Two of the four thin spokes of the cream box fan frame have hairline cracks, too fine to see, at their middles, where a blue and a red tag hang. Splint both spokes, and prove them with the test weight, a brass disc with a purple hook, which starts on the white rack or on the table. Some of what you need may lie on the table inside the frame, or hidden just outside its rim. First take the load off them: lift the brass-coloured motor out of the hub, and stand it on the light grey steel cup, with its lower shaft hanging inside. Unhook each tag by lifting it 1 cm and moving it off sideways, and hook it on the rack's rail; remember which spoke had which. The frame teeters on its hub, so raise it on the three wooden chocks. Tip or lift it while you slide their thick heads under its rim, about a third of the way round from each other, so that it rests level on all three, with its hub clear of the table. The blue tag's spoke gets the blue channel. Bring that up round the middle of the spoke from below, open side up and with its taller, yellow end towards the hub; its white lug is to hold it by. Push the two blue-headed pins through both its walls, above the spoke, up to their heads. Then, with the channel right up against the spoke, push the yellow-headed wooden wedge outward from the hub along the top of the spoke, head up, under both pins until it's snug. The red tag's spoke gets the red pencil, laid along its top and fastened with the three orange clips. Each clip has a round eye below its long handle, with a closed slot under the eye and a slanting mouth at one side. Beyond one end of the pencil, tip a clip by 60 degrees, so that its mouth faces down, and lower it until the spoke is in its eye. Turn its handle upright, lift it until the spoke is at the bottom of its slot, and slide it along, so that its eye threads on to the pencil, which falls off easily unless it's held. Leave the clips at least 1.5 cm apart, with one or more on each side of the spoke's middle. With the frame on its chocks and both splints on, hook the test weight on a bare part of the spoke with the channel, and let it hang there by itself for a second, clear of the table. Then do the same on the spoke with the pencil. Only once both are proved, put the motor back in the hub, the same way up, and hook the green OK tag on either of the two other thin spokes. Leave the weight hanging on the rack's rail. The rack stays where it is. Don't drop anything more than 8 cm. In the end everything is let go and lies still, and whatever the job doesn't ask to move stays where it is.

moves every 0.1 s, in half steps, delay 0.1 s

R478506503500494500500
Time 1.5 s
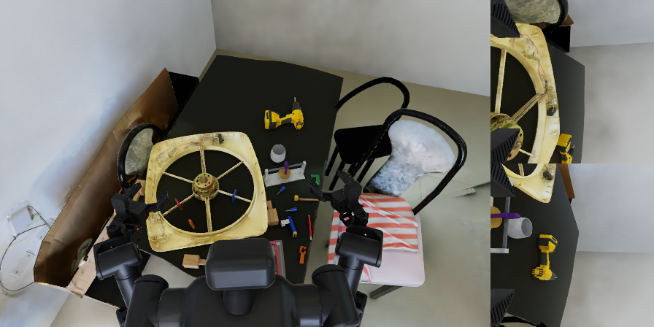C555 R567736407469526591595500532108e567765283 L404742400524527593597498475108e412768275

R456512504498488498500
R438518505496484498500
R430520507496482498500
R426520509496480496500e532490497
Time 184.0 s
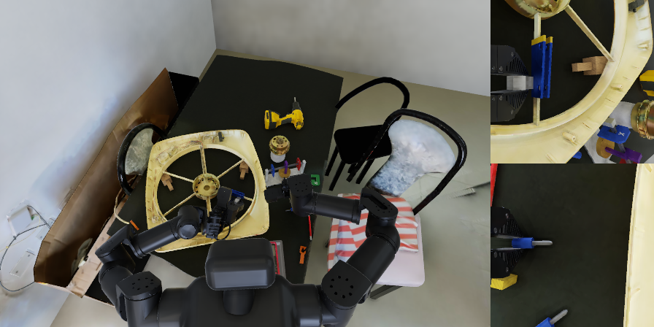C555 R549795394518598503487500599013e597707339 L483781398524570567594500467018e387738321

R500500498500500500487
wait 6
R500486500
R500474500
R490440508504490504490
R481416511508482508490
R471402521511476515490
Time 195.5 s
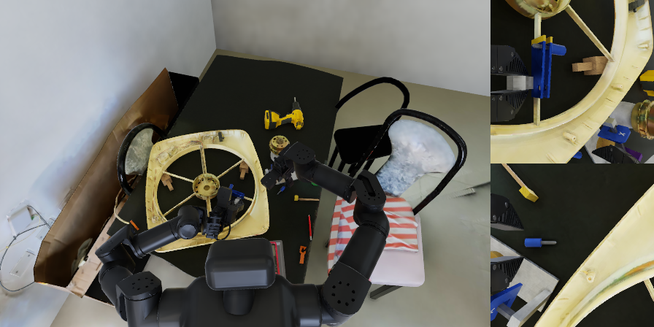C555 R536782421511598513430499571035e586699348 L483781398524570567594500467018e387738321

R502510502
R500504500
hold
hold
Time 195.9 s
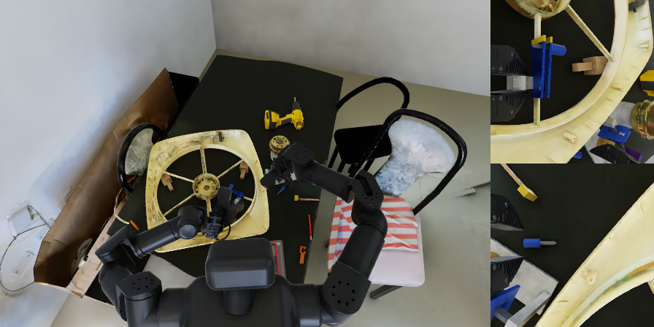C555 R536783421513598513430500571035e585700348 L483781398524570567594500467018e387738321

R502508500
R502514502
R504526504
R504532506
R504526502
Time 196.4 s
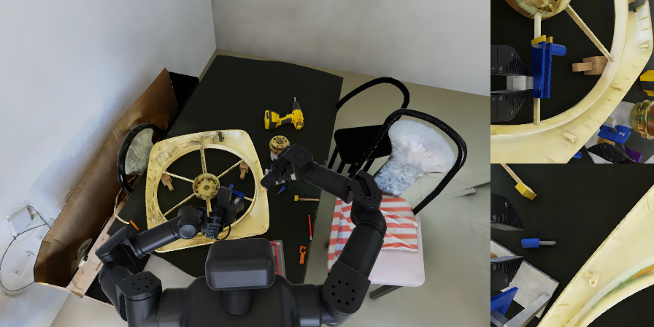C555 R537788422513598513430500572035e584701349 L483781398524570567594500467018e387738321

R502520502
R500518504
R500518502
R500512500
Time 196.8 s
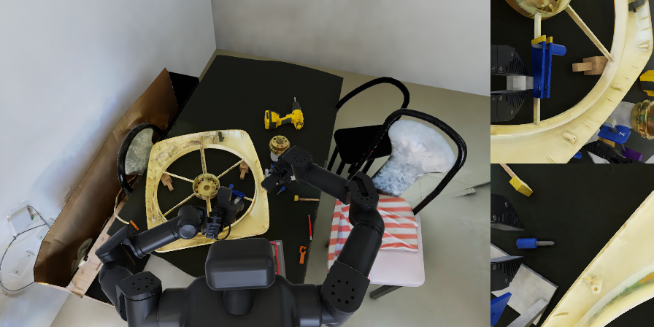C555 R537791422513598512430500572035e583703349 L483781398524570567594500467018e387738321

R500512502
R500514504
R502516502
R502514502
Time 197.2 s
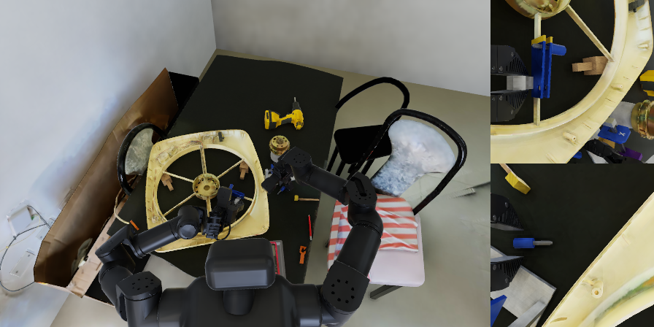C555 R537794423513598512430500572035e583704349 L483781398524570567594500467018e387738321

R500508502
hold
hold
hold
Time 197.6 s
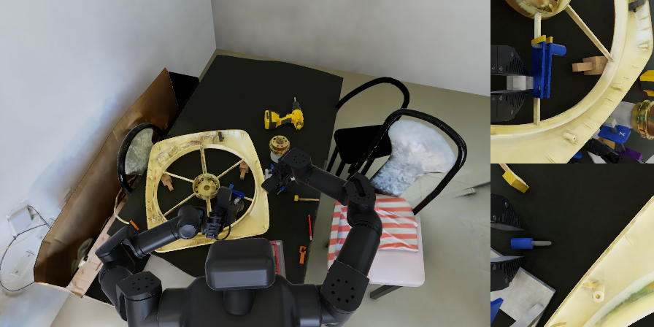C555 R538795423513598512430500572035e582704349 L483781398524570567594500467018e387738321

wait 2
R500500500502498500464
R500500500502498500464
R500500498500500500473
R502500498500500500487
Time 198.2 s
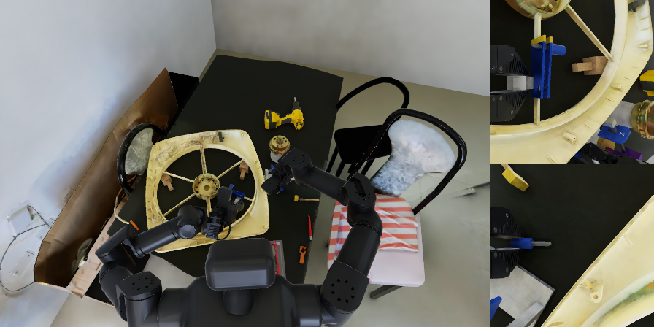C555 R537795423513598513429500571013e582704349 L483781398524570567594500467018e387738321

R502500498500500500487
R502500498500500500487
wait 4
R502486500
R500472500
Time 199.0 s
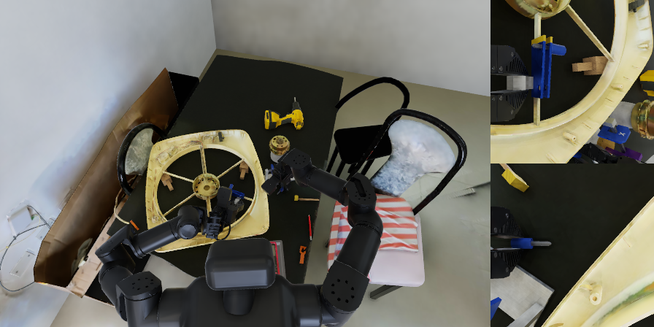C555 R538794422513598513429500571013e584703349 L483781398524570567594500467018e387738321

R494436502500496506490
R488408503501492512490
R484388509505490516490
R480384505507486518490
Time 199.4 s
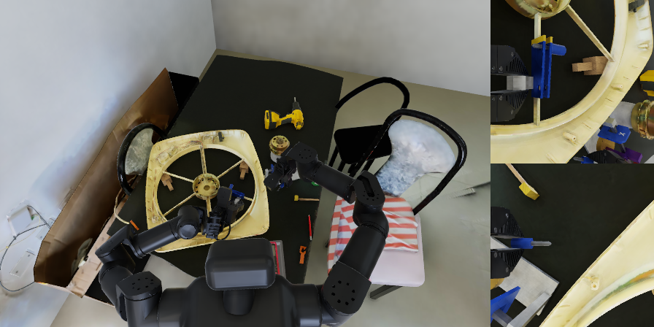C555 R536779422506599514426495567013e587698347 L483781398524570567594500467018e387738321

R460390504507482520490
R444400504507480522490
R432432503507480522490
R432460503507484520490
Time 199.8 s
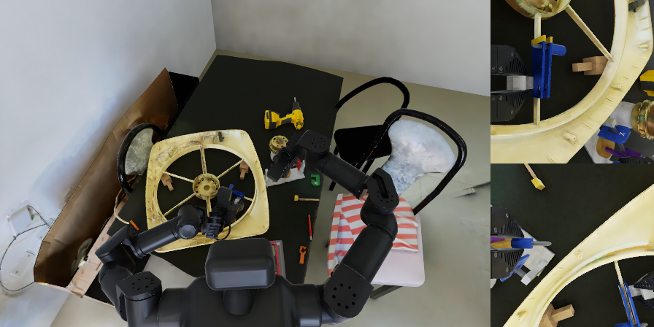C555 R525761422488598518419480556013e590693346 L483781398524570567594500467018e387738321

R430476501505486516490
R426488499503484516490
R424500499503484518490
R426506499503486516490
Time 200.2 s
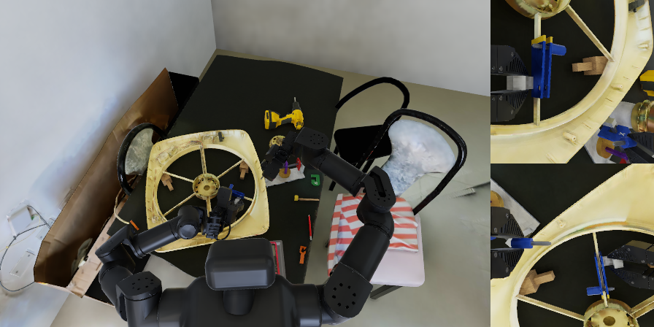C555 R511759422474595519417468546013e587694347 L483781398524570567594500467018e387738321

R454504498502492508490
R460518500502492510490
R450534502503488516490
R444546498503486516490
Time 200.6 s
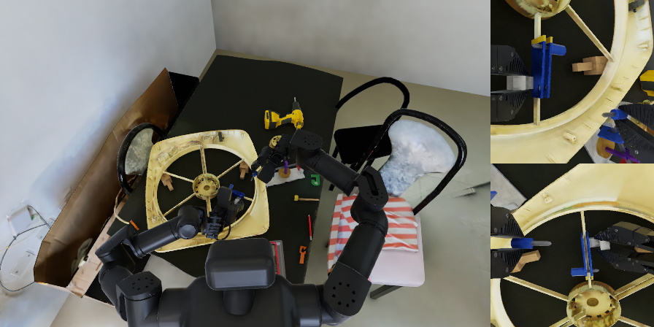C555 R502761422466592519417461540013e584696349 L483781398524570567594500467018e387738321

R462550496501488512490
R480550497502492508490
R490544500502494506490
R490534498500494506490
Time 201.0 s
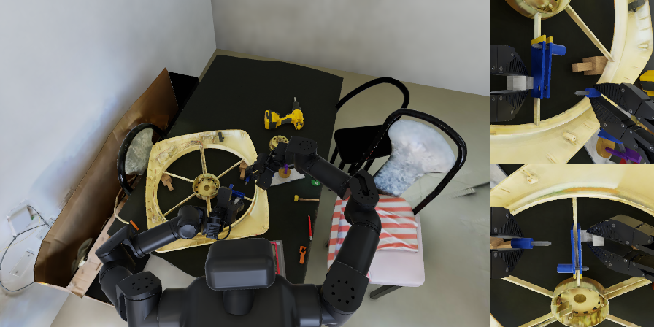C555 R494771422456588518418452531013e581702350 L483781398524570567594500467018e387738321

R492528498
R494522500500498502490
R492514494
R492508490
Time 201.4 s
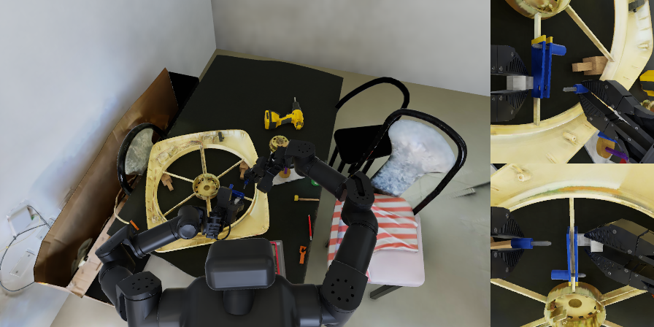C555 R493776422454587517418451530013e579704350 L483781398524570567594500467018e387738321

R491506488500498502490
R494508490
R497508488
R496504492
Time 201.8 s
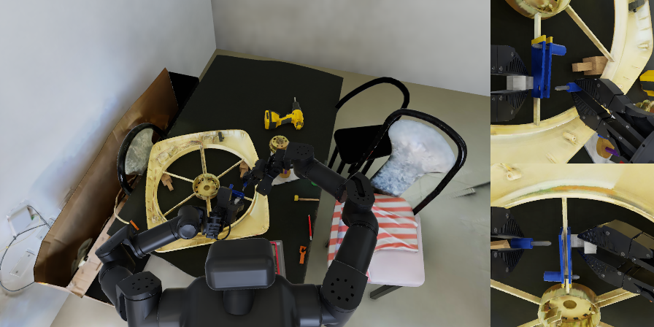C555 R492777419453587517418450529013e580705350 L483781398524570567594500467018e387738321

hold
hold
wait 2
R500500500502502500490
R498502498504502500490
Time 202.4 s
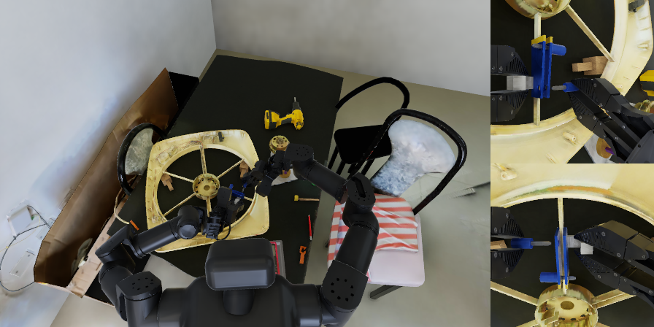C555 R492777419453587518418450529013e581705350 L483781398524570567594500467018e387738321

R496500492
R496500492
R496500490
R497500486
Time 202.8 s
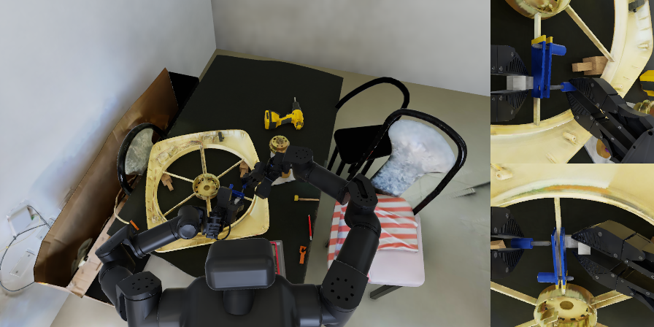C555 R491778418453586519419450529013e582705349 L483781398524570567594500467018e387738321

R497498488
R497498488
R497500488
R497500488
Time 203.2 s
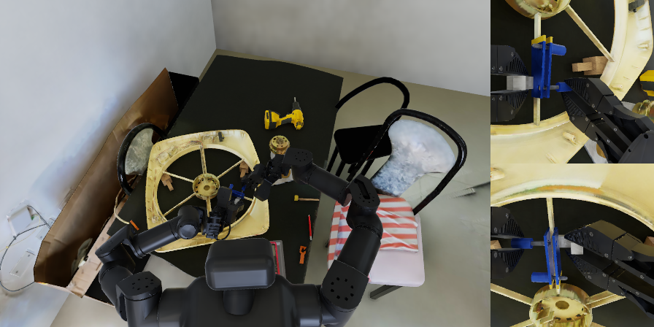C555 R490778415453586519419449529013e584706348 L483781398524570567594500467018e387738321

R496500490
R497500488
R497500488
R497500486
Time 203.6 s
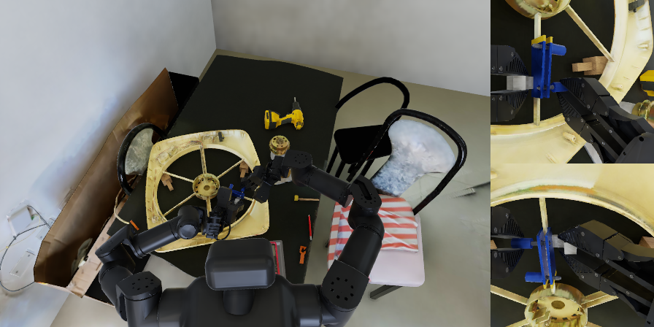C555 R489778413453586519419449529013e585706347 L483781398524570567594500467018e387738321

R497500486
R497500488
R498500494
hold
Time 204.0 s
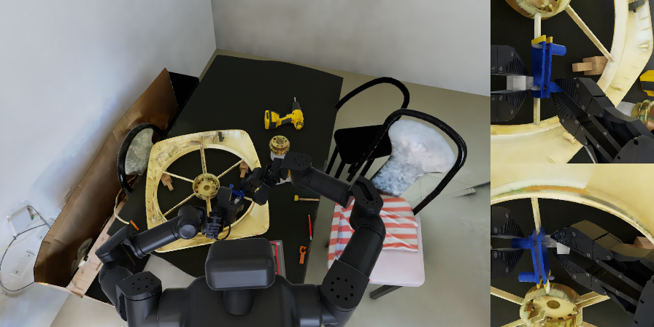C555 R489777411453586519419449529013e586706347 L483781398524570567594500467018e387738321

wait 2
R500500498500500498520
R500500498500500500520
R500500500500500500517
R500500502500500500508
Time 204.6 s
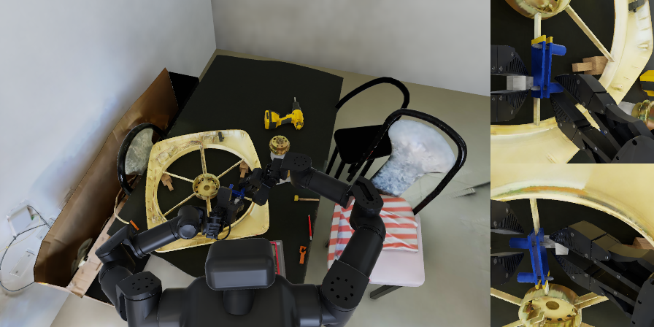C555 R489778411454587519418450529027e586706347 L483781398524570567594500467018e387738321

hold
hold
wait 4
R506488498
R512476495
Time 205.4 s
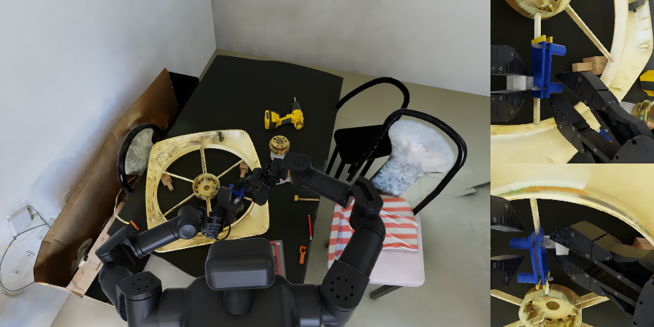C555 R489777411454587518418450529032e587705346 L483781398524570567594500467018e387738321

R530448493494510502500
R542426496490518506500
R556428502486524507500
R564444501480528507500
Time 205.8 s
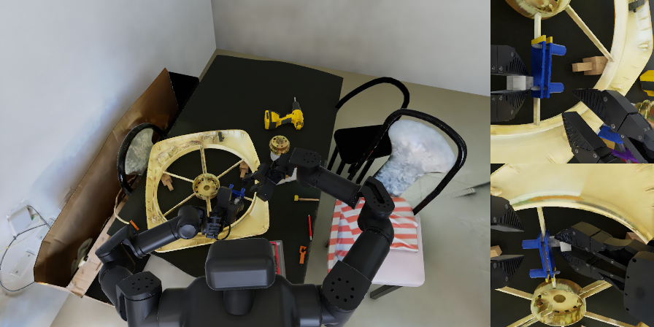C555 R495767409453587517422451539032e592702343 L483781398524570567594500467018e387738321

R570466501480528507500
R572478499482528507500
R550490500488518503500
R548494498486518503500
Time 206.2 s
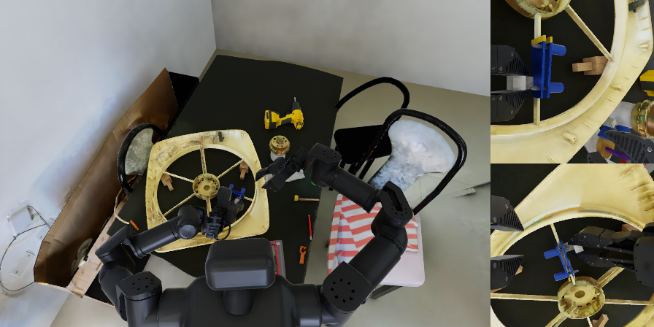C555 R508761409452587514434454559032e600700337 L483781398524570567594500467018e387738321

R560496497482524507500
R554498500488520505500
R554502498486518503500
R562500495482522505500
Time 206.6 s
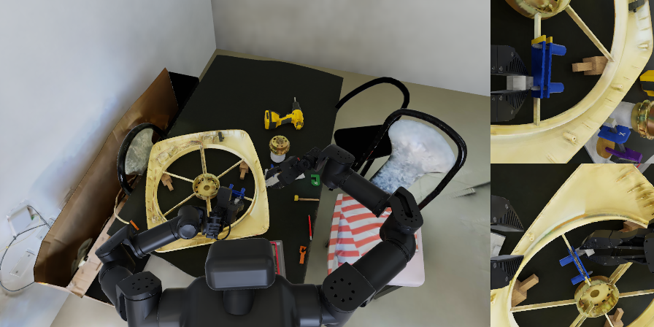C555 R519760408450586510445460573032e605699332 L483781398524570567594500467018e387738321

R556500502488520503500
R556504500486520503500
R564506497480524507500
R554506502486520503500
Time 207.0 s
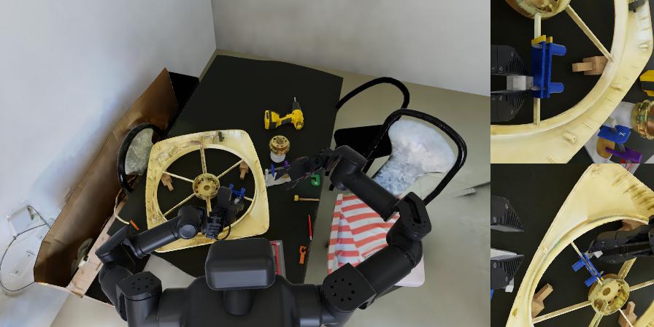C555 R529760408448585508457466584032e609699328 L483781398524570567594500467018e387738321

R552512500486520503500
R558518497482526507500
R550516500488520503500
R544524498486520503500
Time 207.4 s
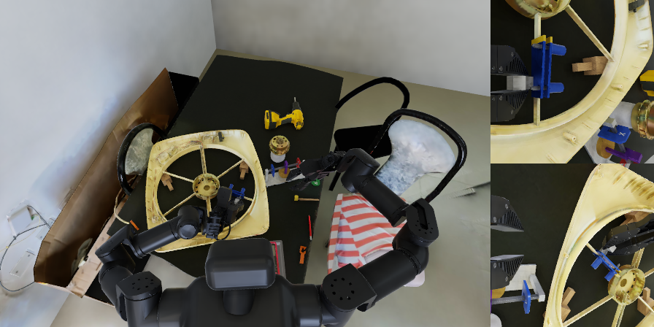C555 R541763408447584507473475593032e612699323 L483781398524570567594500467018e387738321

R550534496480526507500
R560550499478530507500
R548554498480526505500
R534546496484518503500
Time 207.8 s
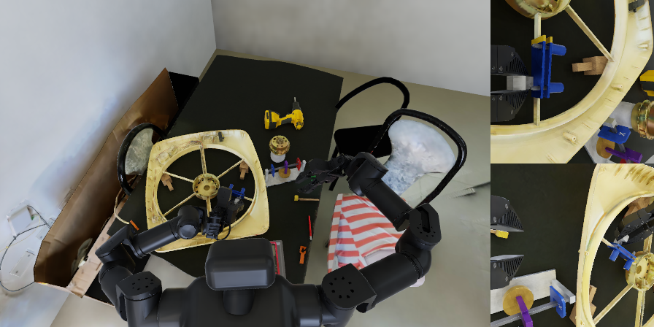C555 R550770407443582505491488599032e613700321 L483781398524570567594500467018e387738321

R522540497488514501500
R514536499490512502500
R510532496492510502500
R510528498494508502500
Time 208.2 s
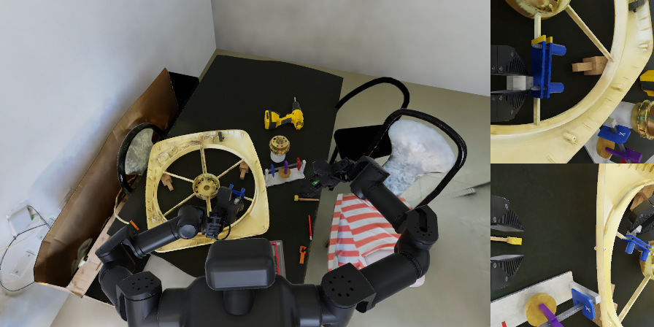C555 R553777407442581504499495600032e613702321 L483781398524570567594500467018e387738321

R508522498494506502500
R506520498496506502500
R506518498496506502500
R506518496496504500500
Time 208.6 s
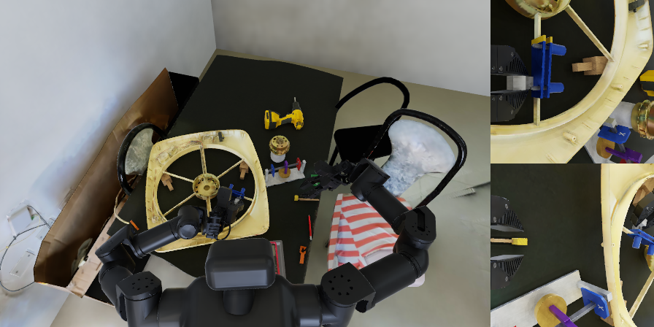C555 R555780407441581504504498600032e612703322 L483781398524570567594500467018e387738321

R506516498496504500500
R504512500
R504508500
R500504498
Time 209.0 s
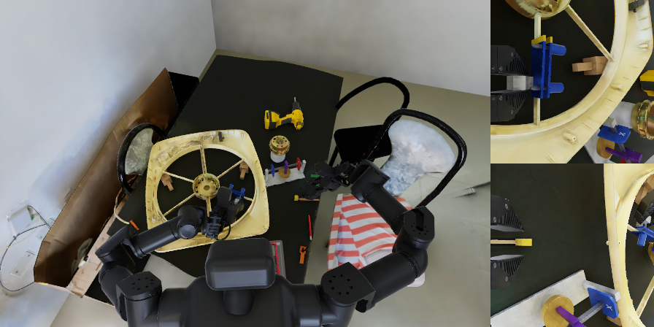C555 R556782407441581504505499600032e612704322 L483781398524570567594500467018e387738321

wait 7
R498506500
R494512500
R484520499
R478524501
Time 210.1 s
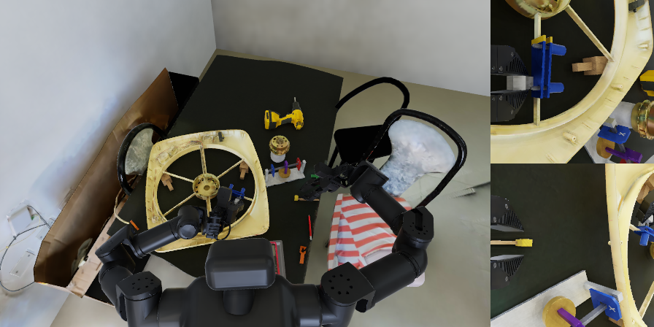C555 R555784407441581504506499600032e612704322 L483781398524570567594500467018e387738321

R484520499
R490516500
R490514502
R488514501
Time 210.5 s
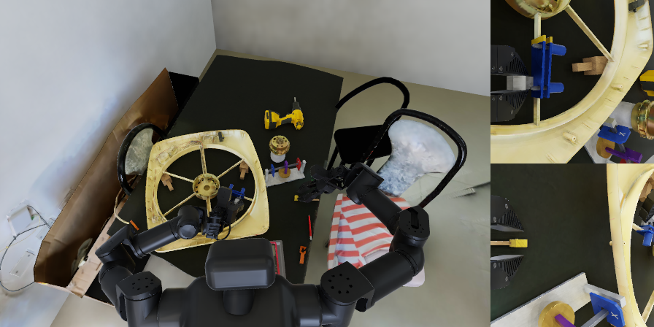C555 R552788407441581504506500600032e611706323 L483781398524570567594500467018e387738321

R492510500
R494510500
R492512502
R490514502
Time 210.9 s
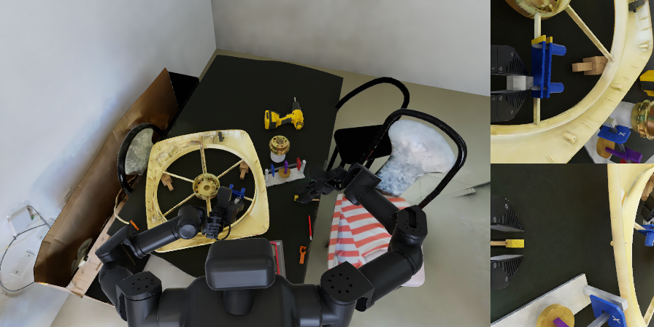C555 R550790407441581504506500600032e610707324 L483781398524570567594500467018e387738321

R492510502
R496506502
hold
hold
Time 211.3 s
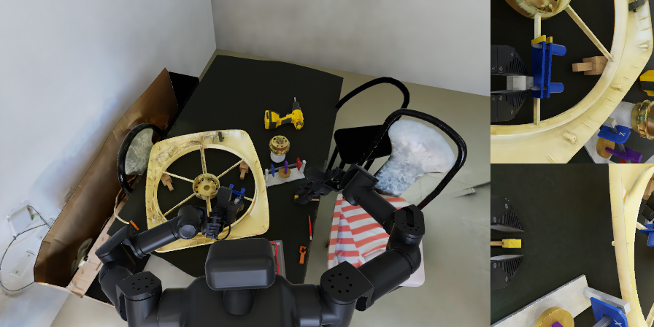C555 R549792407441581503506500600032e609707325 L483781398524570567594500467018e387738321

hold
hold
R500500500500502500467
R500500500500502500467
R500500498498500500476
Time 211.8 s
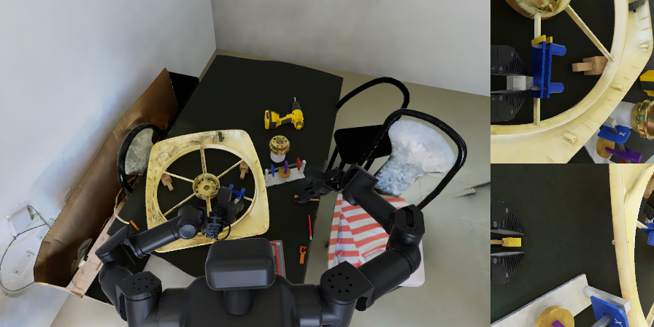C555 R549792407441581504506499600011e609707325 L483781398524570567594500467018e387738321

R500500498498500500490
R500498500500500500490
R500498500500500500490
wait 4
R500486500
R500472500
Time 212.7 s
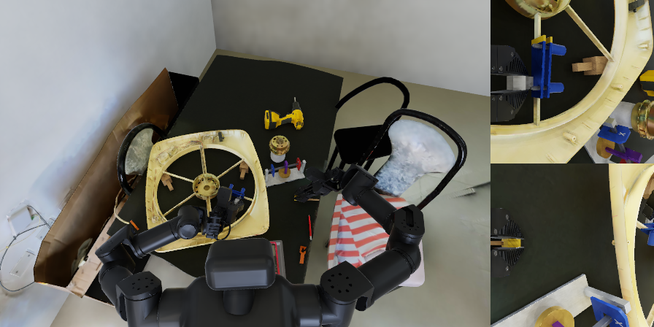C555 R549792407441581503506500600011e609707325 L483781398524570567594500467018e387738321

R490438502
R478412505502504502490
R464394510504506504490
R460390510502506502490
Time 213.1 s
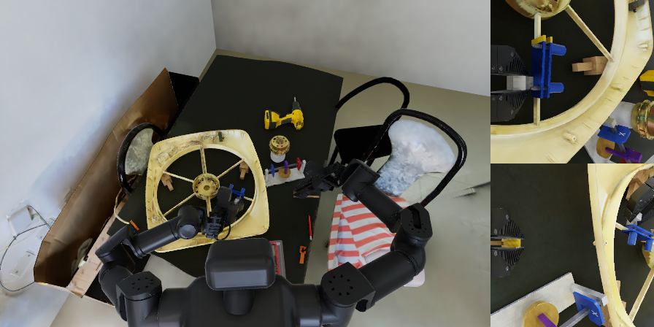C555 R545777407441581504509501600011e611702324 L483781398524570567594500467018e387738321

R443396512504506502490
R431402513504506504490
R427432511
R427454511504502502490
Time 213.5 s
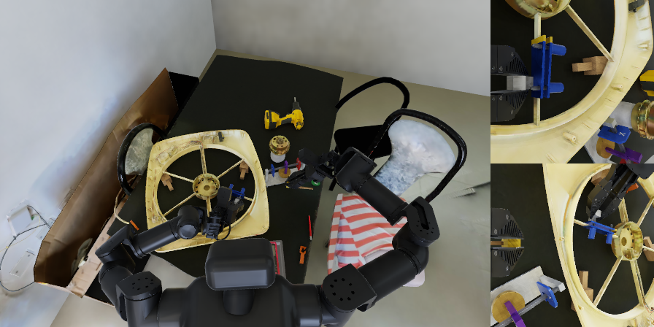C555 R535761409440580508513501599011e611698325 L483781398524570567594500467018e387738321

R428466507502504502490
R428474507502504502490
R423482511502504502490
R424488509
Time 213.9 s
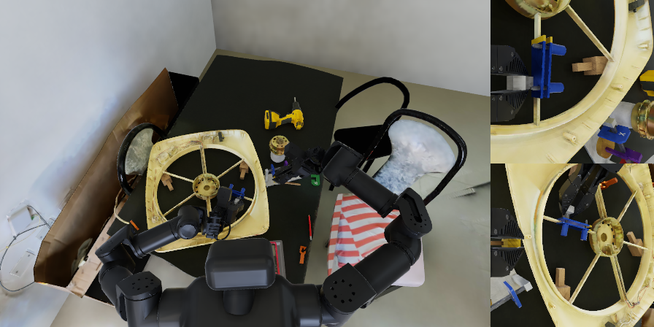C555 R519756411440579511518500598011e606697332 L483781398524570567594500467018e387738321

R452490504
R454494506500502502490
R441498511500506502490
R424496507502504504490
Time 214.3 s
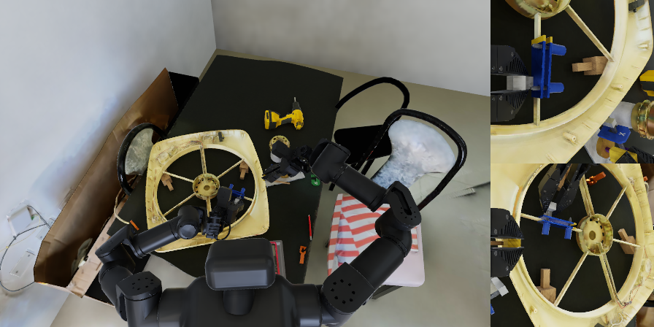C555 R507755412439579512520500598011e600697337 L483781398524570567594500467018e387738321

R454498504
R456498504
R440498509500504500490
R422496507500504502490
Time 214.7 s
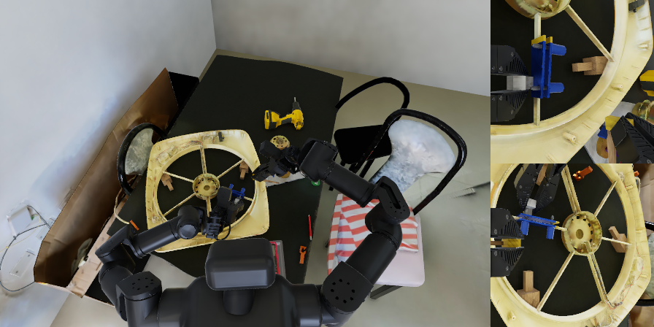C555 R496755413439578514522500598011e594698342 L483781398524570567594500467018e387738321

R454496504
R456498506500502502490
R441500511500506502490
R422498505
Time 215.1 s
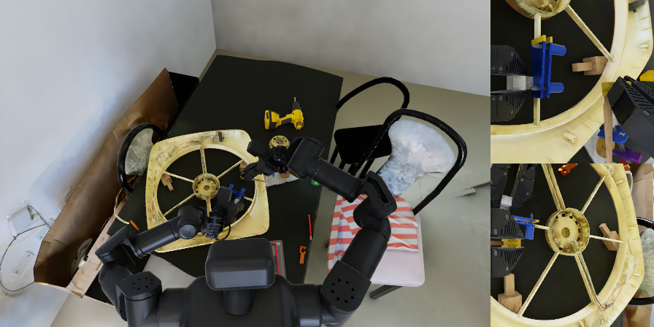C555 R485754415439577516525499597011e586699347 L483781398524570567594500467018e387738321

R452498504
R454498506500504502490
R441500511500506502490
R422500505500504502490
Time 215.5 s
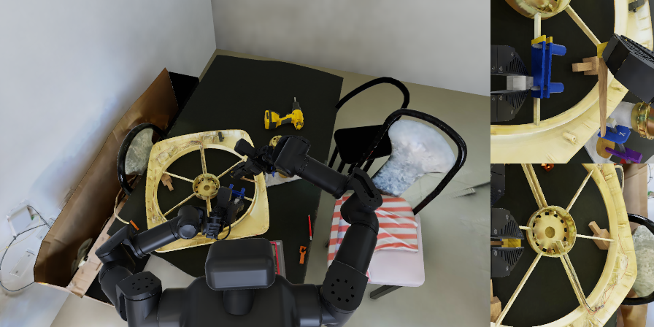C555 R474754416438577518527500596011e578701352 L483781398524570567594500467018e387738321

R454500504
R454502502
R442508509500504502490
R424510507500504504490
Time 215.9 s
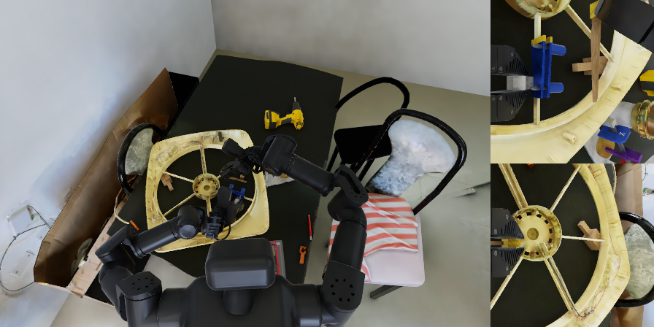C555 R463755418438576520529499596011e568702355 L483781398524570567594500467018e387738321

R454506502
R458514504498504502490
R446524510
R434532503500504502490
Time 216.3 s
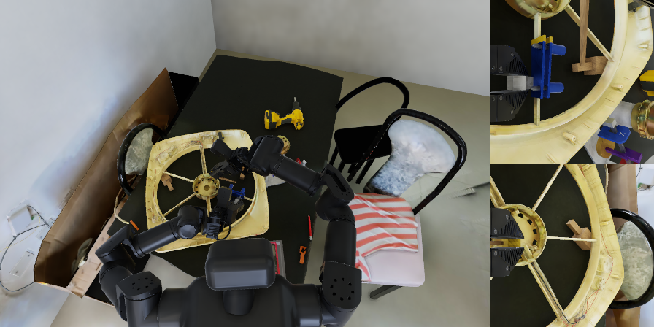C555 R454757419438576521532500595011e560704356 L483781398524570567594500467018e387738321

R460522502
R474526501
R478528507
R478532501
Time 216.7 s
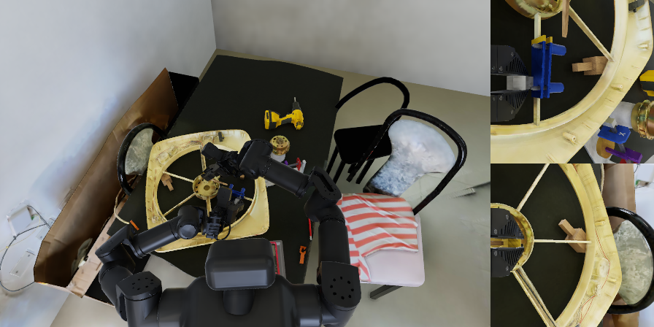C555 R445763420438575522533500594011e552707356 L483781398524570567594500467018e387738321

R482524499498502500490
R486520499
R490512500
R498512500
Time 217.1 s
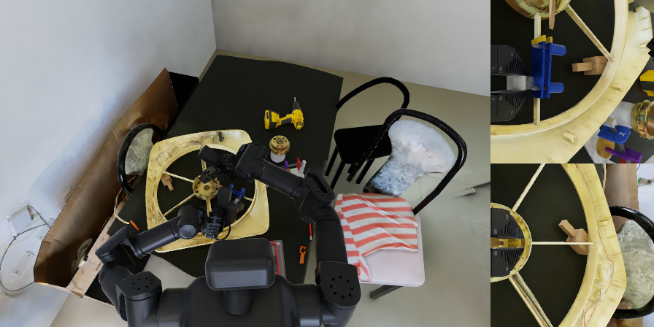C555 R442767419438576522534501594011e549709356 L483781398524570567594500467018e387738321

R500514502e504496500
R502516500e504496500
R508516504
R506512504
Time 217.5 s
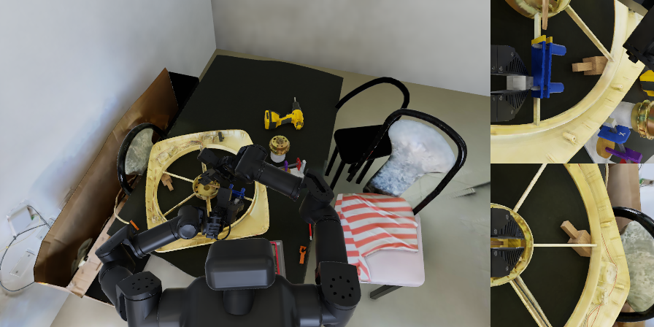C555 R442770419438575522534501594011e549709356 L483781398524570567594500467018e387738321

R502508502
R502504502
hold
hold
